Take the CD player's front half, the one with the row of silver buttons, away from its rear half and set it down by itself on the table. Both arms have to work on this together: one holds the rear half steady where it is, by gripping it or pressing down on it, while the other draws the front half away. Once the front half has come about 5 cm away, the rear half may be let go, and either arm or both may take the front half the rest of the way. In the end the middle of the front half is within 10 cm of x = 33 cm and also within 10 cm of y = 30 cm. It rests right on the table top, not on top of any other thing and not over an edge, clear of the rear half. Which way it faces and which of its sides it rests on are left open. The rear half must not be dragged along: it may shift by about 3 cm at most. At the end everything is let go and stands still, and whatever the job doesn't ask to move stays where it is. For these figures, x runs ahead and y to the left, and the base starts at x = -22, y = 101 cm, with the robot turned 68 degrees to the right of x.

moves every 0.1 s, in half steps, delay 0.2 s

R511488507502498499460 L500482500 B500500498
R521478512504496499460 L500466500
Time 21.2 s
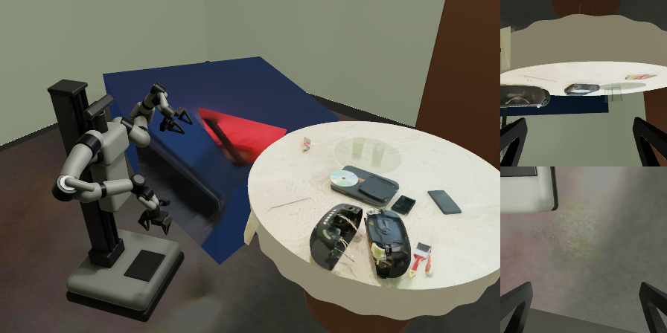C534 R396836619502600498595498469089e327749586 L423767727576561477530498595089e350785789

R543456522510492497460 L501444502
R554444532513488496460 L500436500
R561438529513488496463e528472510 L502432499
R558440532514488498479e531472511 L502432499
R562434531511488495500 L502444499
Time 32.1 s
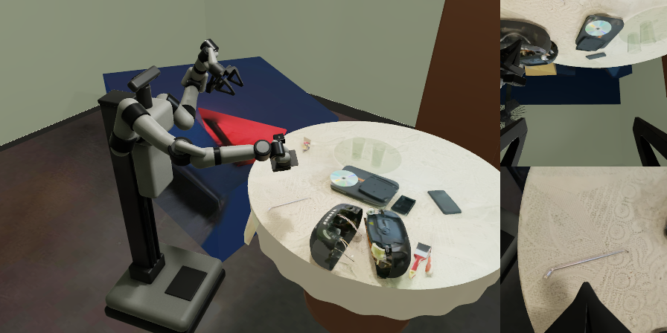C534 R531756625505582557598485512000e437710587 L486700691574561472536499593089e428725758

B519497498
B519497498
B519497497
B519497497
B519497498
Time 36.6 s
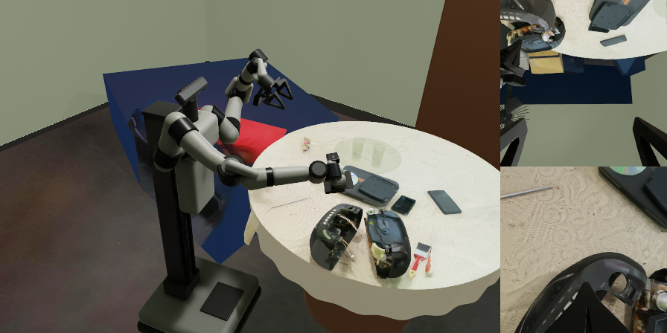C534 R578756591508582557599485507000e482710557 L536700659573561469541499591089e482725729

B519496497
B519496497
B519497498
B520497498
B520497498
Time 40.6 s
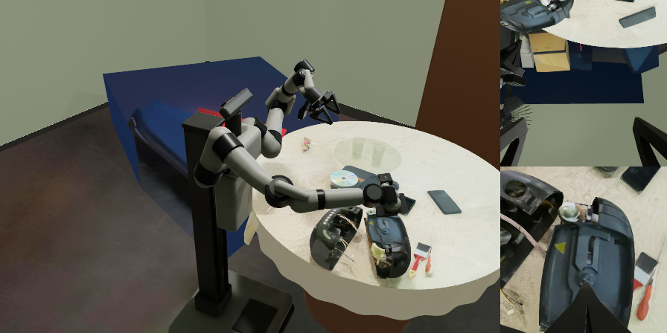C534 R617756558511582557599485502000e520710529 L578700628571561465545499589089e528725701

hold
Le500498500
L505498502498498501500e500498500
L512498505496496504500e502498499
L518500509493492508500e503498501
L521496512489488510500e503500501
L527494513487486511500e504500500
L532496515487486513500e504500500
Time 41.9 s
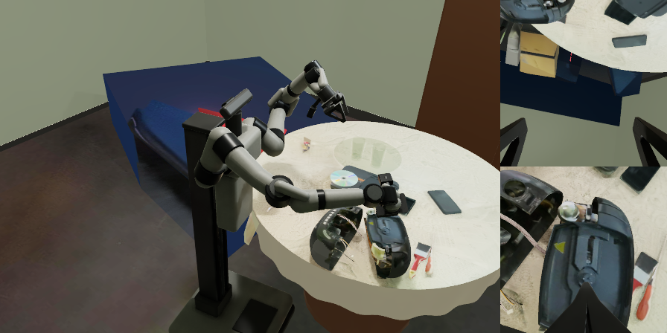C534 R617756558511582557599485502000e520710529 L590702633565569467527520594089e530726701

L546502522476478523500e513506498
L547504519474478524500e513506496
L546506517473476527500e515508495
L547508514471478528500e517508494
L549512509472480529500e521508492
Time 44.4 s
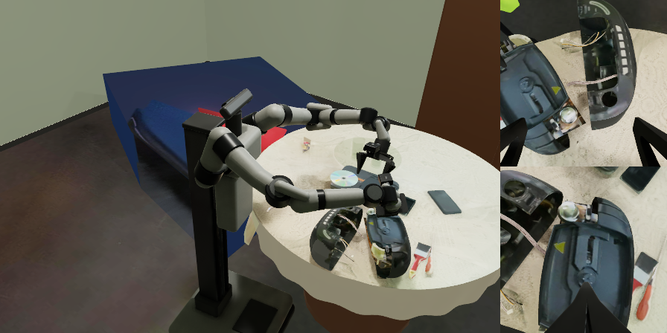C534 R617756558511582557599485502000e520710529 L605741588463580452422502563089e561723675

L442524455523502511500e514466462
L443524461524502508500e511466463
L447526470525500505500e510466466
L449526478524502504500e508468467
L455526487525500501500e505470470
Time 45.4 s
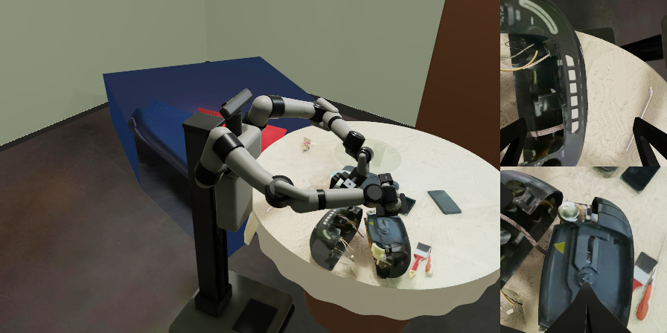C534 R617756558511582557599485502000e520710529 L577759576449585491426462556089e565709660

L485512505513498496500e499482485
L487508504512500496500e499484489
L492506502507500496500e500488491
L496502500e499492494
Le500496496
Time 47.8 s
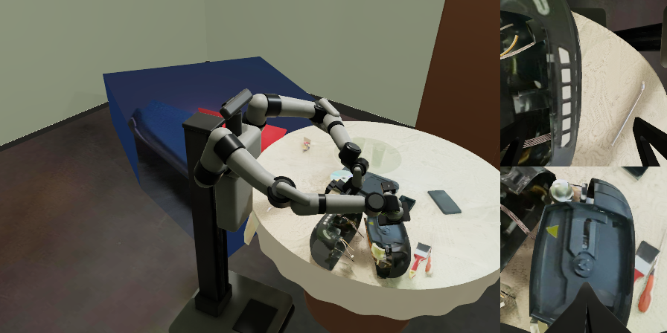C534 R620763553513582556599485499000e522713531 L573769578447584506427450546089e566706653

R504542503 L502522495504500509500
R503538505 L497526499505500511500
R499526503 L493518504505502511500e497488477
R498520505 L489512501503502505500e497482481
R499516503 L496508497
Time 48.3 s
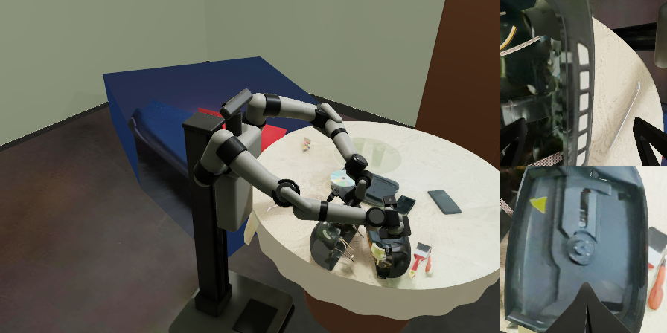C534 R621774550513582556599486498000e526717536 L573777579438578511432440543089e567707647

R499516503 L497506495
R498512501e507500510 L497506499
R501508502 L494506501e495478489
R503504501 L492510502e493476486
R503502505 L497504499
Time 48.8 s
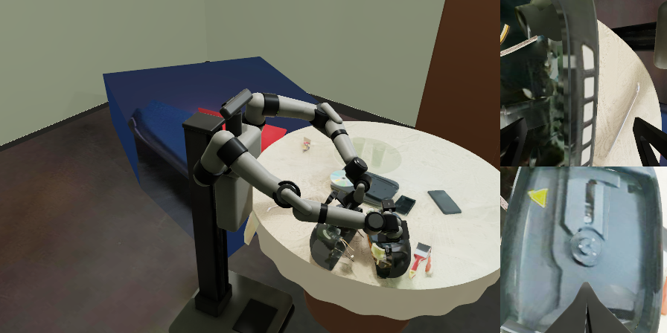C534 R621778550513582556599487498000e526719537 L571780579438577512433439542089e566705645

R498506505 L502498495
R497510504 L496504497
R500506500 L495502498e496486491
R498506501 L495500498e496484491
R497504504 L504496498
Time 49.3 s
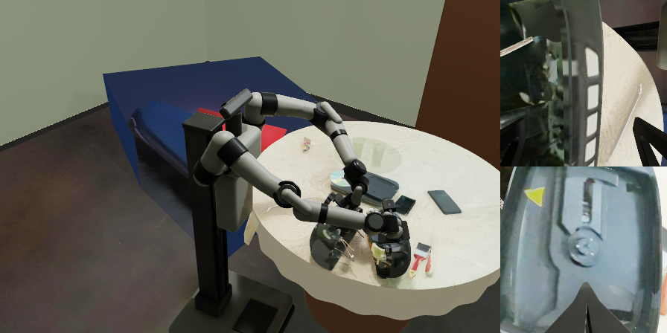C534 R621778550513582556599486498000e527719537 L569783579438577512433439542089e565703643

R498502501 L506492495
R498502501 L504494496
R496504502 L504494496
R496502502 L503494496
L501496497
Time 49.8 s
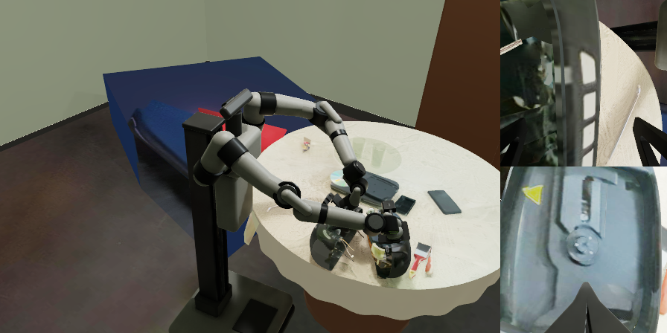C534 R622778550514582556599485497000e527720537 L569784580437577513433438542089e565701642

hold
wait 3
R500506500
R500512500
R497512499
R497510499
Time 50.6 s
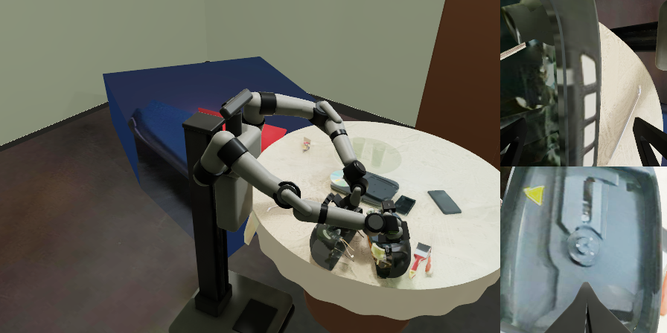C534 R622778550514582556599485498000e527720537 L569783579437577512433439543089e565701642

R496510500
R497510499
R496510500
R496510497
R497510499
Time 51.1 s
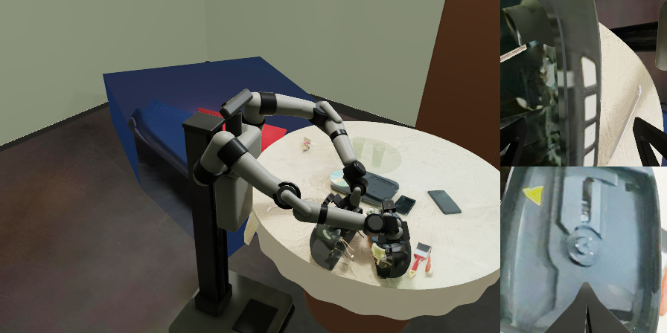C534 R622778550514581556599484498000e527720537 L569783579437577512433439543089e565701642

R496510496
R496510497
R496510497
R495510498
R496510497
R496510500
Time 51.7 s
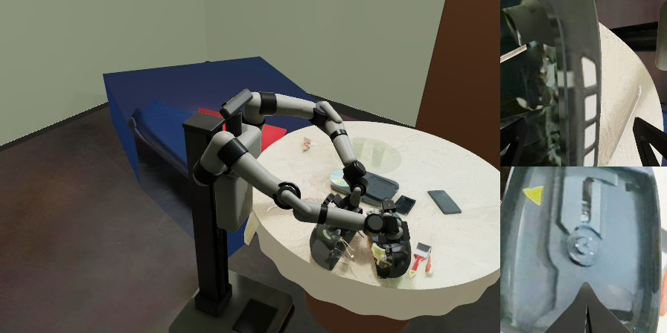C534 R622778550514581556599484498000e527720538 L569783579437577512433439543089e565701642

R496510497
R496510497 L500498500500500500460
R496510496 L500498500500500500460
R496510496 L500498500500500500460
R496510497 L500498500500500500460
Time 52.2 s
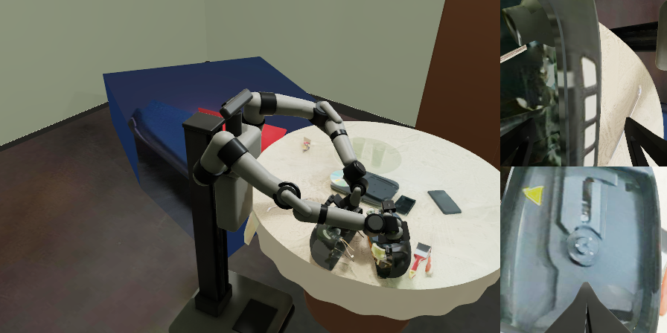C534 R622778550514581556599484498000e527720537 L569783579437577512433439543064e565701642

R496510500 L500498500500500500462
R496510497 L503498501500500500476
R495510498 L501498502500500500476
R496510497 L501498502500500500476
R495510498 L492492511
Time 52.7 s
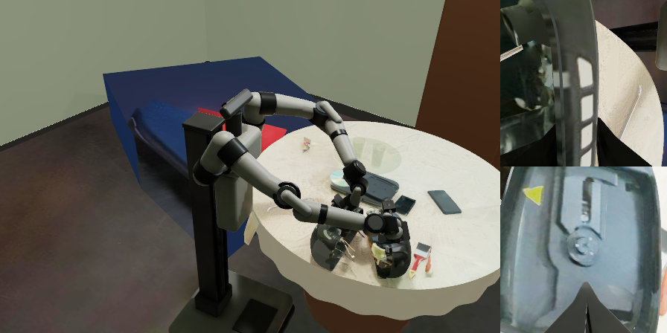C534 R622778550514581556599484498000e527720537 L569783579438577512433439543025e565701642

R496510496 L481484521
R496510497 L468476534
R496510497 L468468543
R496510496 L472464550
R496510496 L473462554e473446545
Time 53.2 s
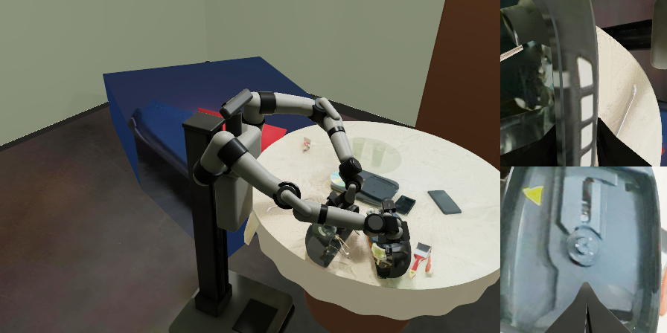C534 R622778550514581556599484498000e527720537 L564781583437577513434439544025e564698646

R496510497 L480468544e474452533
R495510498 L488474530
R496510496 L495482512
R496510497 L494490505
R496510496 L497494504
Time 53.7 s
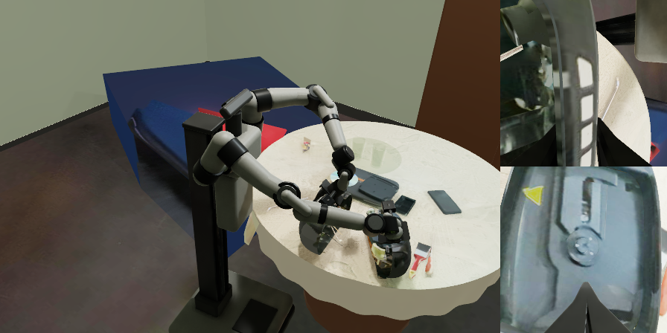C534 R622778550514581556599484498000e527720537 L559775592438577513433439543025e560690655

R496510496 L497494504
R496510497 L497494504
R496510500 L496494502
R496510497 L496494502
R496510497 L496494502
R496510496 L498496501
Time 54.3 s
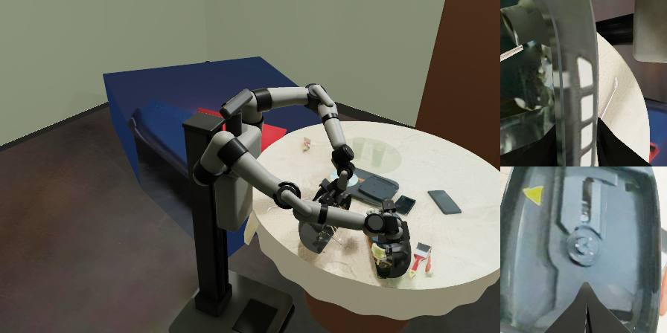C534 R622778550514581556599484498000e527720537 L559775592438577512433439543025e559690655

R496510496
R496510497
R495510498
R496510496
R496510497
R496510496
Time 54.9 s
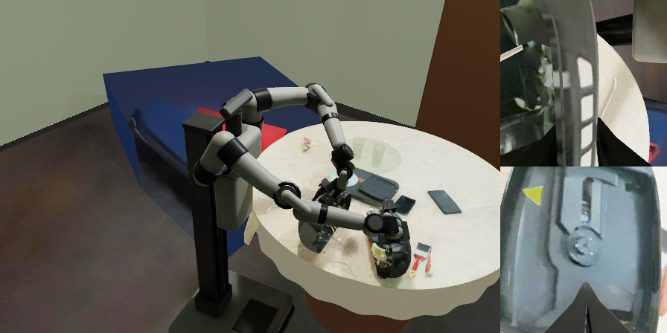C534 R622778550514581556599484498000e527720538 L558775593438577512433439543025e559690656

R496510497
R496510497
R496494496 L493494517500494500490
R495476491 L487492531500486500490
R495448487 L479486564500474500490
R500422478 L472482586502466499490
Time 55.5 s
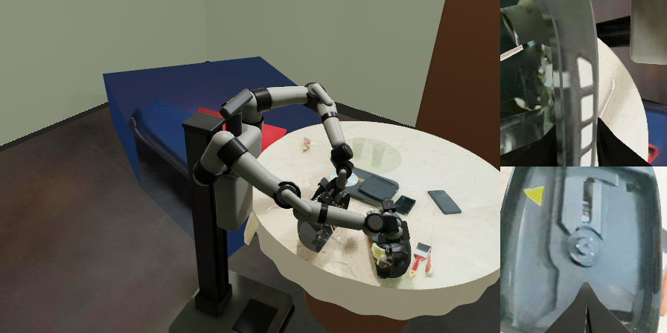C534 R621778550513582556599485498000e527719537 L557774594437577511433439542025e557689659

R505400470 L464478606502458499490
R502398468 L465476609501454497490
R498408465 L468476615499452498490
R497414463 L473480615499452498490
R501430475 L478484616498464496490
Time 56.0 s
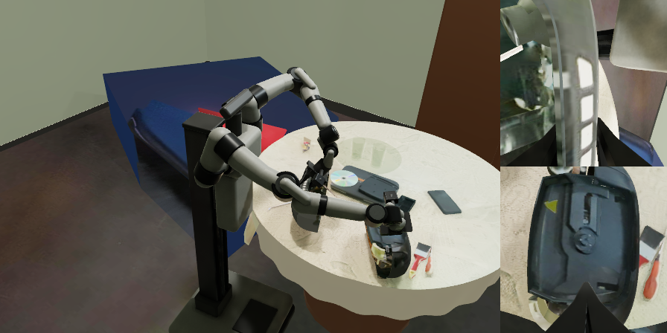C534 R619763545512582556599487498000e525710536 L547770617436576491424438518025e539682680

R502446481 L482488619500476496490
R504466489 L483490618499480498490
R504480496 L487494616497480499490
R505484502 L488496618497480499490
R504486503 L491500623500478500490
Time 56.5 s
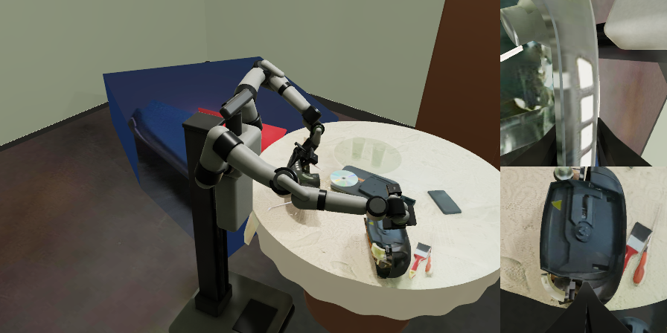C534 R618753540512582556599486498000e524706535 L541769647441577475421439498025e506683698

R504486503 L488500623500478500490
R505484502 L486500623501480502490
R504488503 L484504611499480503490e471478488
R501492502 L487506598501480502490e495466487
R500494500 L487526576501486502490
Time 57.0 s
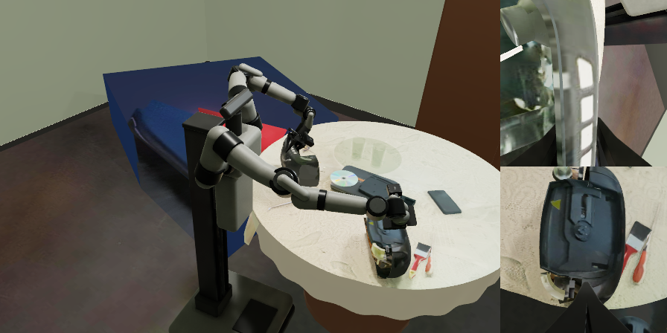C534 R618753539513582556599487497000e524706534 L539769678447577465422439484025e486688700

R502494499 L488540557501492502490
R502494499 L496546527
L501544506e553482498
L502532499e547480496
L501522502
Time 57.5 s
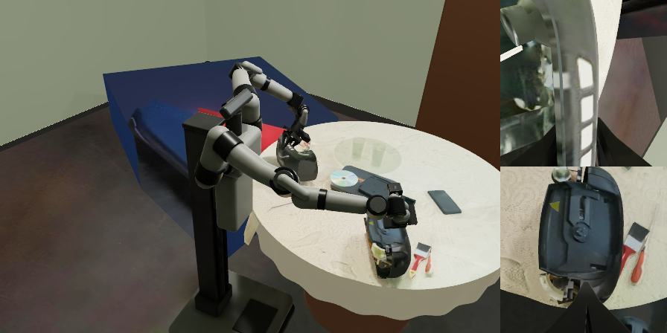C534 R619752540513582556599486497000e524705535 L536777692451577460424439477025e488684699

L502516504
L501516502
L498510501
L499502503
hold
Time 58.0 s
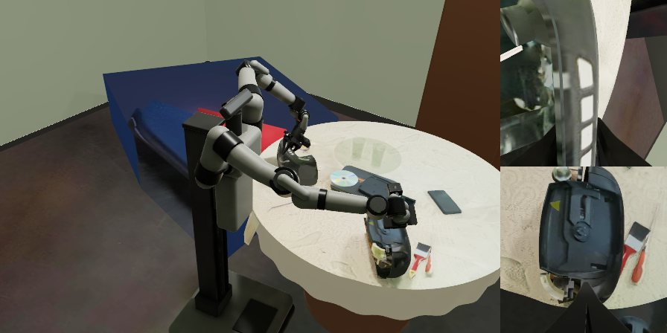C534 R619752539513582556599486497000e524705535 L537782692450577460424439477025e495682698

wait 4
L501500502500502500540
L501498502500502500540
L501498502500500500540
L498498501500500500539
L508486507500500500525
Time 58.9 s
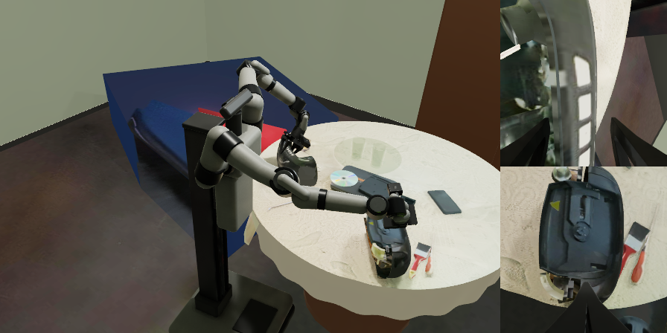C534 R619752539513582556599486497000e524705535 L537783692450577461424439478058e495682698

L516472514500500500512
L524458517
L523452515e500484496
L524434513e492480493
L519422506
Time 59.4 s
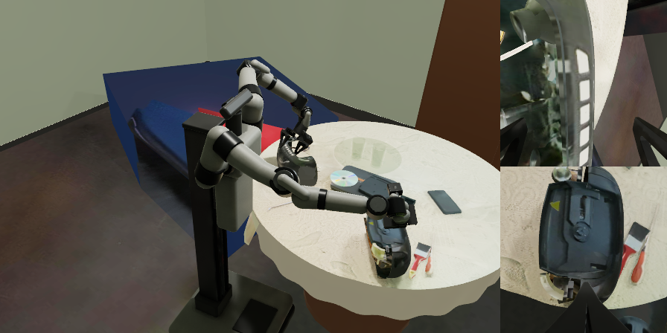C534 R619752540513582556599486497000e524705535 L541778694450578461423440478089e495681698

L513420503
L519420502
L513440500
L496464502501500506500
L481488503500498509500
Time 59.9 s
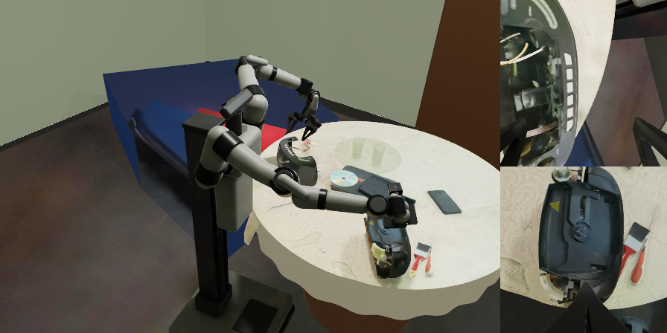C534 R619752540513582556599486497000e524705535 L549758696453579461421442478089e493677696

L495490503
L495496498
L496494497
L496494497
L497496499
hold
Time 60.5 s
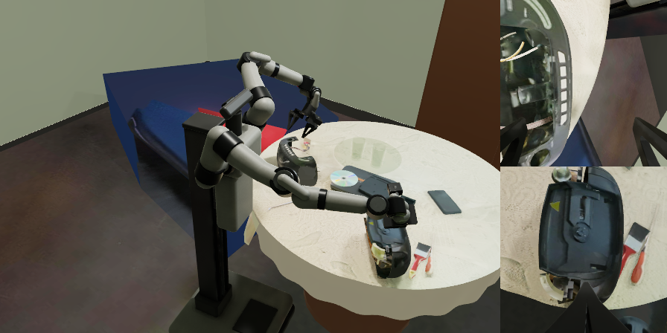C534 R619752540513582556599486497000e524705535 L548756696450578461423440478089e496672694

hold
hold
hold
hold
hold
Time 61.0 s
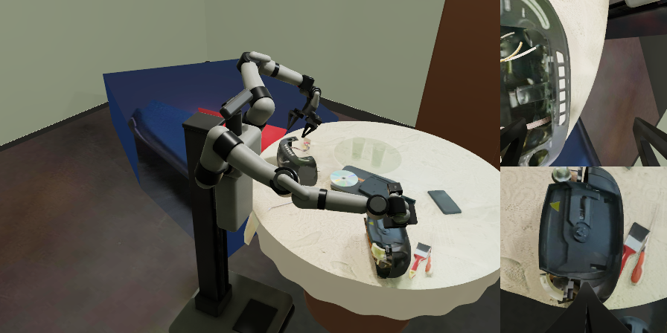C534 R619752540513582556599486497000e524705535 L548756696450577461424440478089e496672694

hold
hold
hold
hold
hold
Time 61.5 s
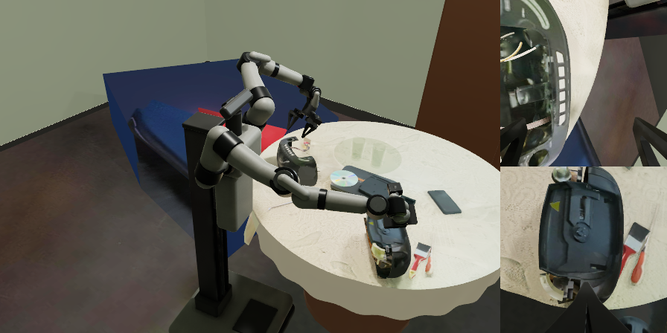C534 R619752540513582556599486497000e524705535 L548756696450577461424439478089e496672694

hold
hold
hold
hold
hold
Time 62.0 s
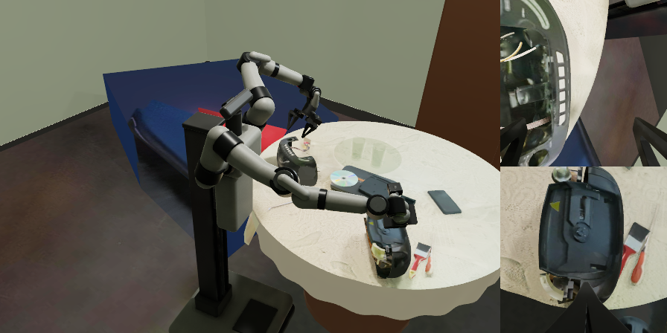C534 R619752540513582556599486497000e524705535 L548756696450577461424439478089e496672694

done
